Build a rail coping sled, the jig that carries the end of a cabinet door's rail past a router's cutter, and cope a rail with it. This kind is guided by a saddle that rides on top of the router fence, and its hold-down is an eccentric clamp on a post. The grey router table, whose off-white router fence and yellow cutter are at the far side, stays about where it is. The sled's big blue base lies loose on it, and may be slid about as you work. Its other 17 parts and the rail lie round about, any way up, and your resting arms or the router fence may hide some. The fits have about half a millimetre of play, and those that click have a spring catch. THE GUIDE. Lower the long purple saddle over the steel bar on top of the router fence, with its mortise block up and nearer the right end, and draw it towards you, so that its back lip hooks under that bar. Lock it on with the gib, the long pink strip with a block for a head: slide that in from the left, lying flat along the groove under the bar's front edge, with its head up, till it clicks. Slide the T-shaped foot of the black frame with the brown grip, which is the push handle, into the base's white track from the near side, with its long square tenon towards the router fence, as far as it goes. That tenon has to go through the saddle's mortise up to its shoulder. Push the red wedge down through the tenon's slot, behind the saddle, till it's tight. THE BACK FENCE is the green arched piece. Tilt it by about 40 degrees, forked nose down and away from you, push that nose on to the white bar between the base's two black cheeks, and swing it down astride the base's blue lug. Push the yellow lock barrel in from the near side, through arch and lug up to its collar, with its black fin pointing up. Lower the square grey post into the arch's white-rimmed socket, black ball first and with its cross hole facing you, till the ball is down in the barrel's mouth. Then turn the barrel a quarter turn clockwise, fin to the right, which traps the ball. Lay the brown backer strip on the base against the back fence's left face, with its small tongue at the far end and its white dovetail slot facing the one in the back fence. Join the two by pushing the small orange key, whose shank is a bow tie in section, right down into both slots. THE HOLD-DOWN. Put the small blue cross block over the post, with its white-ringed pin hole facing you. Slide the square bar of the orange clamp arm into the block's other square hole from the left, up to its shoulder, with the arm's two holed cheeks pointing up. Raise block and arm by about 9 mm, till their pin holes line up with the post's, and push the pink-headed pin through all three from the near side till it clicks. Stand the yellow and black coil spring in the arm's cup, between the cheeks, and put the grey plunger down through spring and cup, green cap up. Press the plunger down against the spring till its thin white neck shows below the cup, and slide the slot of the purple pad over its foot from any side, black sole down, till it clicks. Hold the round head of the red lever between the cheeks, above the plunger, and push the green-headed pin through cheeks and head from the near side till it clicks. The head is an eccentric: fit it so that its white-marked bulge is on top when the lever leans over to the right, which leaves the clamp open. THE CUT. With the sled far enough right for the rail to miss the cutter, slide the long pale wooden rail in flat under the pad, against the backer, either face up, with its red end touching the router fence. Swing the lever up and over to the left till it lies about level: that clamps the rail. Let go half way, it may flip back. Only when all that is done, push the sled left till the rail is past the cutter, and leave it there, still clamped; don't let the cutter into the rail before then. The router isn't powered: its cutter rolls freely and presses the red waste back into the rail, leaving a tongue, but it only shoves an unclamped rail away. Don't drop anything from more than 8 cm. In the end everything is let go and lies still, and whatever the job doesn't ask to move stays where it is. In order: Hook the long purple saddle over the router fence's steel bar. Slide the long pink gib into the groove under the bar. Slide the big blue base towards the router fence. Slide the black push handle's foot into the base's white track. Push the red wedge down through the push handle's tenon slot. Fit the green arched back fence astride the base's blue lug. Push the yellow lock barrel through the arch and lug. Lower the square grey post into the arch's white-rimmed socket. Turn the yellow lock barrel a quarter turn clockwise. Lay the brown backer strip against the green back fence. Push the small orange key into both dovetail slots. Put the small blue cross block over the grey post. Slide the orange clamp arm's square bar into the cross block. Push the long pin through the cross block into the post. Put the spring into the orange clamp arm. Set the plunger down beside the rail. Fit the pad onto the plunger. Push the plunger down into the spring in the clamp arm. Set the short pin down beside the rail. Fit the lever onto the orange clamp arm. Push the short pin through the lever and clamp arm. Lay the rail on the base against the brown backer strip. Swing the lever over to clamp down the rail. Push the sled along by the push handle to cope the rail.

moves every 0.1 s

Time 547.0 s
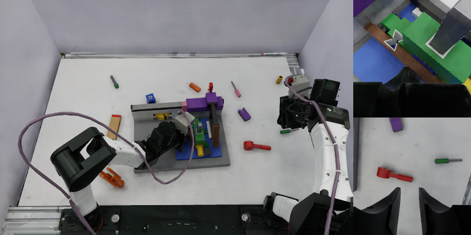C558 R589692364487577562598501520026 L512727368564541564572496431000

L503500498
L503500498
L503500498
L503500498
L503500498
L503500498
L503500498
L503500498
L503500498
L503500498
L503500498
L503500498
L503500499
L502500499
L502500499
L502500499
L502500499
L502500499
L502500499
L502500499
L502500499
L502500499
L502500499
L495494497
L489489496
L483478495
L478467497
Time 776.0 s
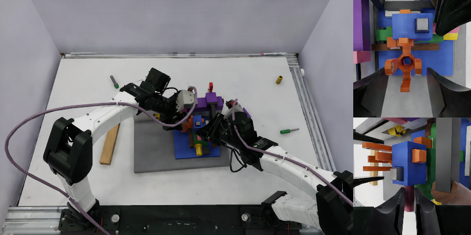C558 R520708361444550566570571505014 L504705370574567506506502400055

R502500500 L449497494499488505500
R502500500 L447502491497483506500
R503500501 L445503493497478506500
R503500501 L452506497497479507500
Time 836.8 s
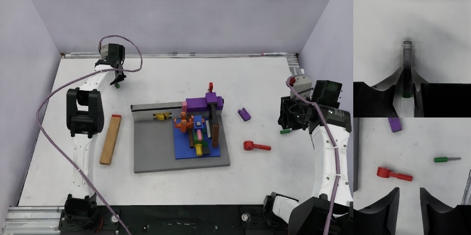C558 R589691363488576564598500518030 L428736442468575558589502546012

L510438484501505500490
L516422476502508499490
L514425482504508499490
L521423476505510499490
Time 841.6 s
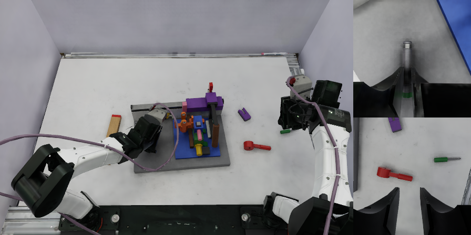C558 R589691363488576564598500518030 L478729361525574562591502460012

L506498503
L506497503
L505497503
L505497502
L505497502
L505497502
L505497502
L505497502
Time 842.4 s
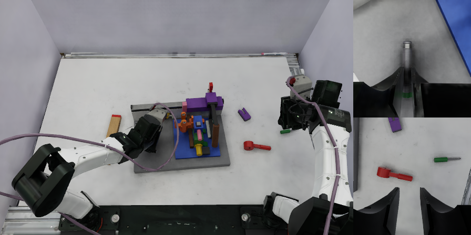C558 R589691363488576564598500518030 L478729362526574562591502460012

L505498502
L504498502
L503498502
L502498501
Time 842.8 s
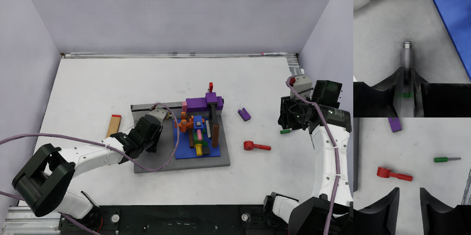C558 R589691363488576564598500518030 L479728362526573563591502459012

L502498501
L502499501
L502499501
L502498501
L502499501
L502499501
L502499501
L502499501
L502498501
L502499501
L502498501
L502501501
L502504501
L501505501
L501507500
L500509499
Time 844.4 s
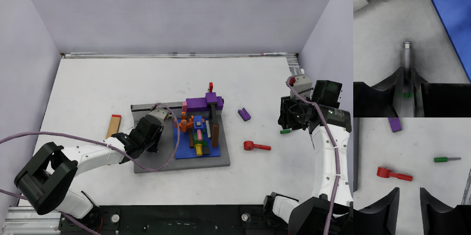C558 R589691363488576564598500518030 L480729363527573563591502459012

L500508499
L499508498
L497508496
L496508495
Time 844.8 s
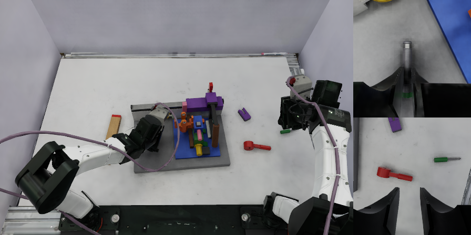C558 R589691363488576564598500518030 L480729364528571564591501459012

L496508494
L496508494497500502490
L496508494497500502490
L496508494497500502490
L496508494498500502490
L496508494498500502490
L496508494497500502490
L500500500500500500490
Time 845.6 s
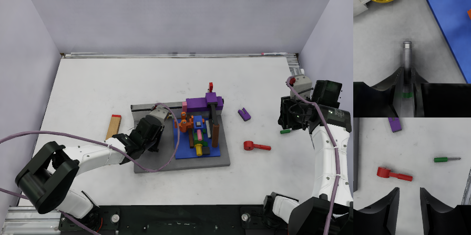C558 R589691363488576564598500518030 L481729364528571565591501459012

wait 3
R498500506496499499500 L500500500500500500524
R496499512493498499500 L500500500500500500524
R493501524487497499532 L500500500500500500522
R489506530482496498532
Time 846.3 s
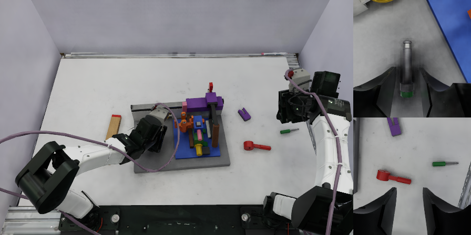C558 R589689369487579560598500521049 L481729364528571565591501459034

R486514532478495497523 L498492496
R484521530476496496500 L497484493
R488519518480498497500 L496482492
R488523515480498496500 L495474491
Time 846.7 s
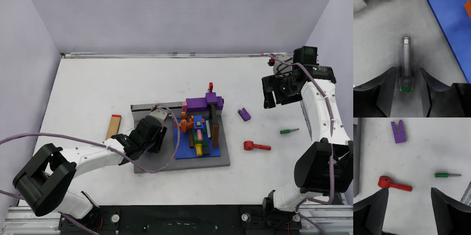C558 R584693381486589544596502528061 L480728362528571564591502458035

R487524514480497495500 L494469491
R488521514482497495500 L495471492
R485528514481496494500 L487471495500497500500
R486532510480496493500 L479472498499496501500
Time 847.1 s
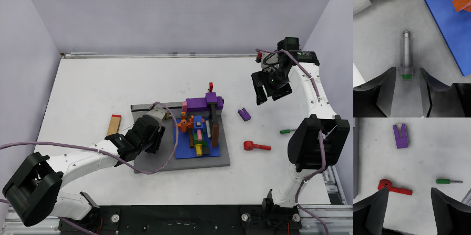C558 R580699389488594531594502533061 L479722359529571564591501458035

R489525506483498494500 L478478499499496501500
R489526505484497494500 L470476501499495502500
R490526500485498494500 L464475502498495502500
R491524502486498494500 L459474501497495502500
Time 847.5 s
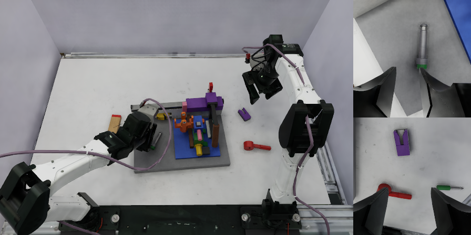C558 R577706395491598520593501537061 L470717360523573564593502464035

R489525502486497494500 L457471501497496502500
R490526500486497494500 L457472498497497502500
R490525499486497494500 L456474497496498502500
R494518494488498495500 L469480495497499501500
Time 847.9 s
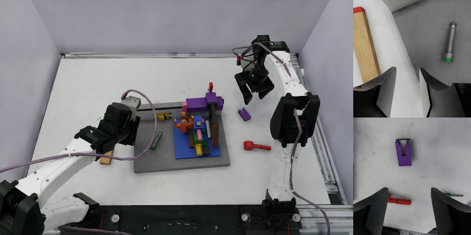C558 R573713399494599512592501540061 L456711361517574565596503471035

R494517494489498495500 L469480494497500501500
R494518493489498494500 L469479494497500501500
R493518495489498494500 L464477496
R492522495489497494500 L461473497499498500500
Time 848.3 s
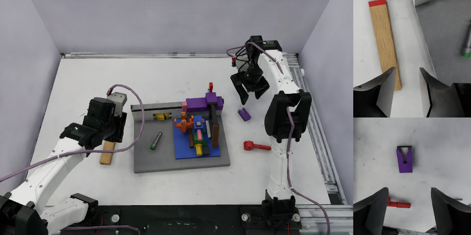C558 R571717401496600508591500542061 L446707361513576564597504475035

R493523493488498495500 L462473495499499499500
R496519491490498495500 L470477494
R498517491492499496500 L470477494499501499500
R499516488493500496500 L471478494499502499500
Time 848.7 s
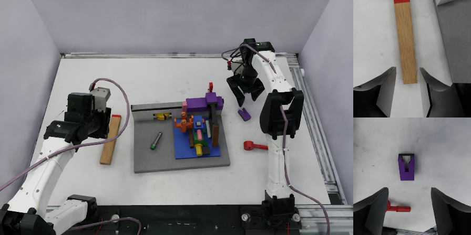C558 R570722402498600504590500544061 L434702362510577563598504480035

R499513488493500497500 L478481494
R499515488493500497500 L480480495500502499500
R499516488493500497500 L484482495499502498500
R499517488493500497500 L485484495
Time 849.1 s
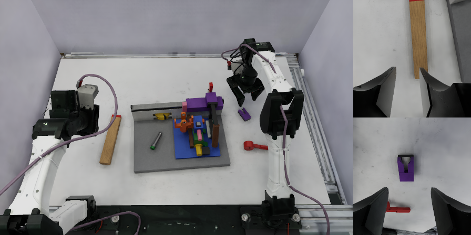C558 R570722402498600504590500544061 L426698361508577564598504483035

R499517487493500497500 L485485496
R499515487493500497500 L489489496499502498500
R499514487493500497500 L489489496
R499512487493500497500 L493489497
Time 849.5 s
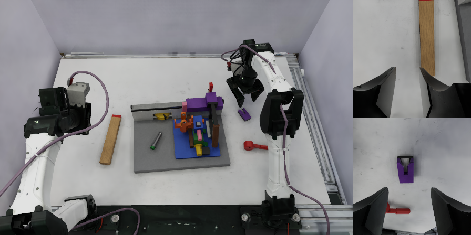C558 R570723402499600504590500544061 L421696361508577563599503484035

R499512487493500497500 L495489497
R499512486493500497500 L496490497501502498500
R499512486493500497500 L495489497
R499512486493500498500 L496490497
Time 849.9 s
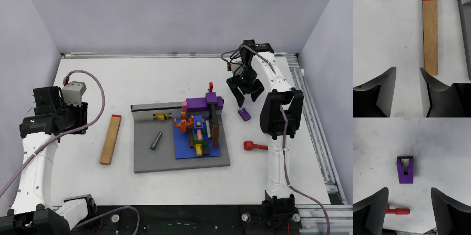C558 R570724402499600504590499544061 L419695361508577563599503484035

R499511487493500498500 L496489498
R498510487493500498500 L496489498501501498500
R499510487493500497500 L497490498
R499510487493500497500 L500491498
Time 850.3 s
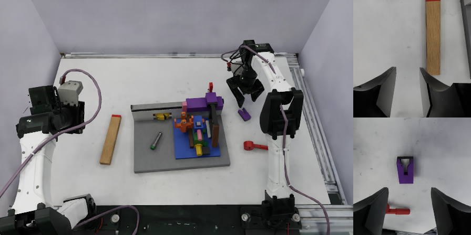C558 R570724402499600504590499544061 L417694361507577564599503485035

R499510487493500497500 L502492498
R498510487493500498500 L502492498
R498510487493500498500 L502493498
R499510487493500498500 L502493498
R500510487493500498500 L502492498
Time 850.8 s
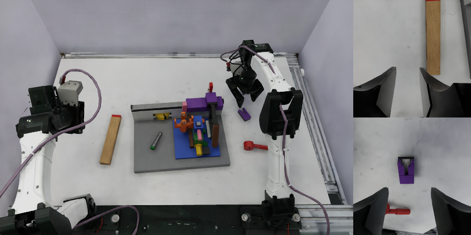C558 R570724402499600504590499544061 L417694361507577564599503485035

R500510487493500498500 L502492498
R500510487493500498500 L502492498
R500510487493500498500 L502492498
R500510487493500498500 L502492498
R500509488494500498500 L502493498
R500506491495500499500 L501497498
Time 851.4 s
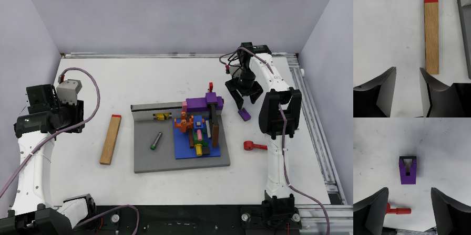C558 R570726400500600500589500545061 L417692361509576564599502484035

R500502495 L501500498
R501499498
hold
R501497500
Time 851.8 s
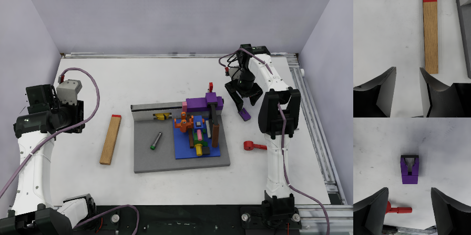C558 R570727399501600498589501545061 L418692361509576564599502484035

R500497501
R500497501
R501497501
R500497501
R500497501
R501497501
R500497501
R500497501
R500497501
R501497501
R500496501
R500497501
R500497501
R500497502
R500497502
R500497502
R500496502
R500496502
R500496502
R500496502
R500496503
R500496503
R500496503
R500496503
R500496503
R500496503
R500496503
R500496503
R500496503
R500496503
R500496503
R500496503
R500496503
R500497503
R500497502
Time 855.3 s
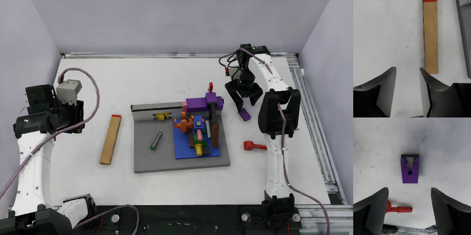C558 R570727399501600497590501545061 L418692361509576564599502484035

R500498501
R500498501
hold
hold
R501505500501500500488
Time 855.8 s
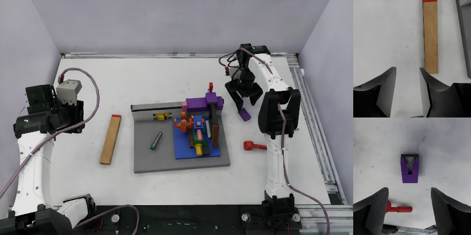C558 R570726399500600498590501545060 L418692361509576564599502484035

R501511500502500500488
R501517498502500501491
R502520498
R501510502505500501500
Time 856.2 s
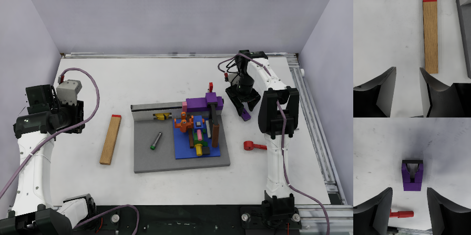C558 R570733397501600494590502544050 L418692361509576564599502484035

R501505506507500502500
R500503506507500502500
R501501506506500501500
R500498506506499501500
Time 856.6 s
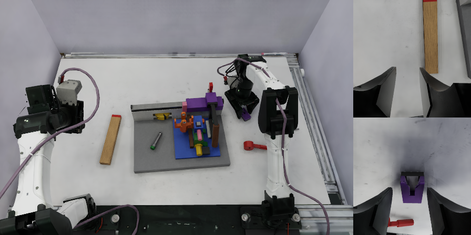C558 R570738397501600495590502544050 L418692361509576564599502484035

R500497506506499501500
R501500503505500501500
R501498502504500501500
R501497503504500501500
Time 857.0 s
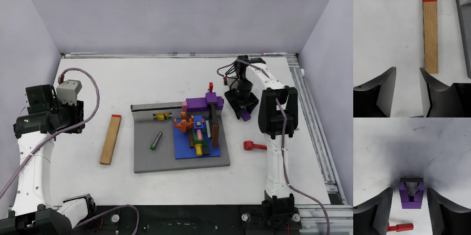C558 R570740397501600496590501545050 L418692361509576564599502484035

R500497503504499501500
R501497503504499501500
R501497503504499501500
R501497503504499501500
R500497503504499501500
R500497503504499501500
R500497503504499501500
R501497503504499501500
R501497503504500501500
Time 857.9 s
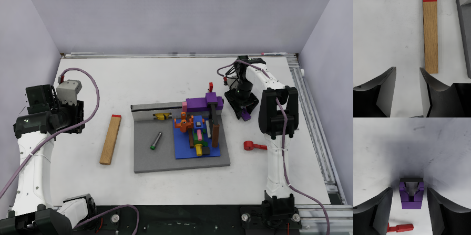C558 R570740397501600497590501545050 L418692361509576564599502484035

R501497503503500501500
R500497503
R500497503
R500497503
R500497503
R500497503
R500497503
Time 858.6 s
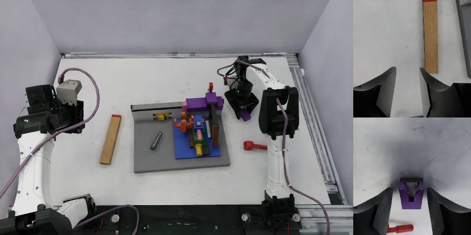C558 R570740398501600498590500545050 L418692361509576564599502484035

R500497502
R500497501
R500497500
R500497500
R500497500
R500497500
R500497500
R500497500
R500497500
R500497500
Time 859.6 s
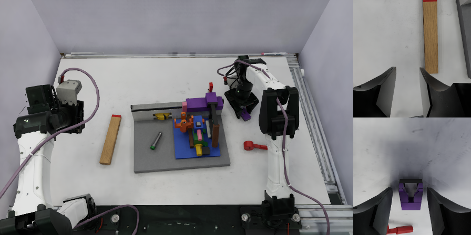C558 R570740398500600499590500545050 L418692361509576564599502484035

R500497500501499501460
R500497500500499501460
R500498499500499501461
R500498498499500500473
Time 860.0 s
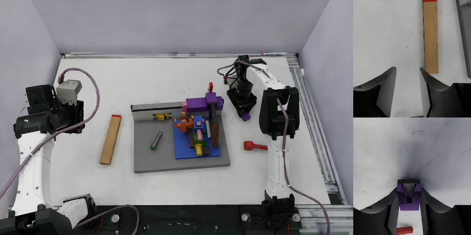C558 R570740398500600500590500545028 L418692361509576564599502484035

R500498498499500500473
R501498498499500500472
R501498498
R500498498
R501498498
R501498498
R500498498
R501498498
R501498498
R501498498
R501498498
R501498498
R501498498
R501498498
R501498498
R500498498
R500498498
R500498499
R500498500
R500498500
R500498500
R500498500
R500498500
R500498500
hold
R500498500
R500498500
R500498501
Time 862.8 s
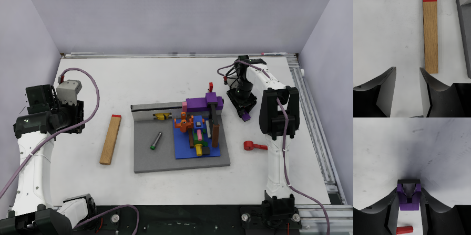C558 R570740398500600499590500545028 L418692361509576564599502484035

R500498502
R500498502
R500488502 L504500505502503502500
R500478502 L508500509504505503500
R499465498502501501490 L517500517508510505500
R497455495502503502490 L522499524512513507500
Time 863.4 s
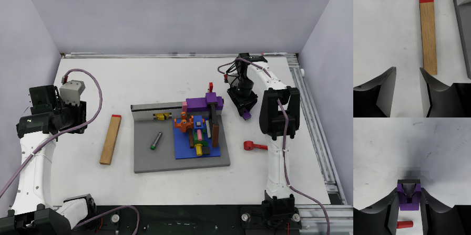C558 R570735398500600499590501545028 L420693362512576564598503479035

R493450487502508504490 L524496528515514508515
R489449483502512506490 L522493529517513509515
R487454479502515507490 L520490529518512509511
R484457477501517507490 L521489529519512508500
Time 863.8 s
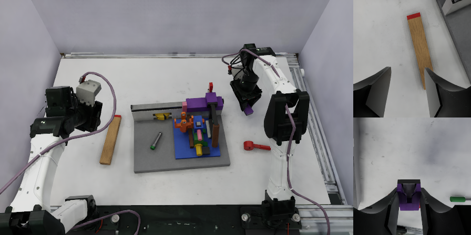C558 R568719394495600504593503537028 L429695368518569570593511465049

R482461475500518507490 L521488528519511508500
R480465473498519508490 L522488528519511507500
R478468473497520508490 L525486527519511507500
R476468473497520508490 L526485527520511506500
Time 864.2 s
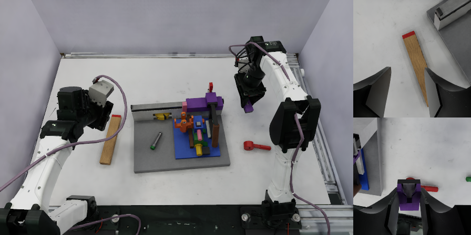C558 R564706388489599508597509521028 L436695373524561575587520455049

R475470475497520508490 L526486526520511506500
R471469477497520509490 L528486525520511506500
R469468479498520509490 L530486525520511506500
R471470483498519509490 L529486524519510505500
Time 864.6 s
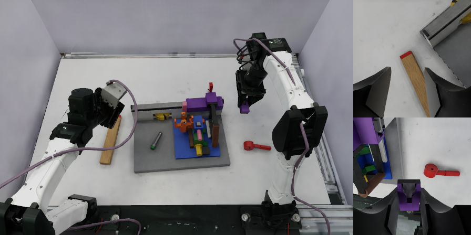C558 R558696381484598509599515504028 L445694377532552579580531448049

R468467486500520509490 L531487523520511504500
R466464489502521510490 L533488522521511504500
R469469492502519509490 L530487519520510503500
R465470494503520509490 L534484519521510503500
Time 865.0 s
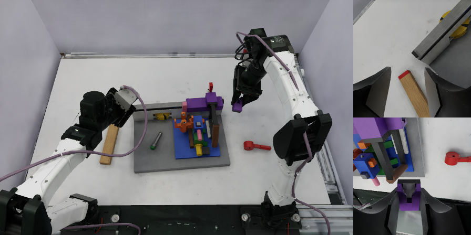C558 R550687377479597514597522488028 L455694381541542581571540443049

R462472498503522510490 L536481519523511502500
R467479500502518509490 L531482516520509502500
R462481505504519510490 L532483513520509501500
R459482510506521511490 L533481512521509500500
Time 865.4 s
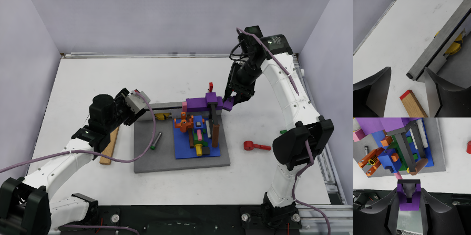C558 R542681375476595518592529472028 L464693384549532581564550442049

R464486513506518509490 L528482510518507499500
R460489519508518510490 L529483508518507499500
R459495525509520510490 L528481507518507499500
R464499526509518508490 L525482506517506499500
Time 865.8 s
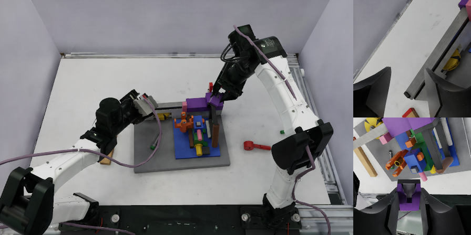C558 R531677377471592527584538461028 L472692385556522580559557443049

R461504528510518509490 L526484505516507499500
R460506533511518509490 L525484504516507498500
R467506532510516508490 L521484503514506498500
R464507536512516509490 L523485500514506497500
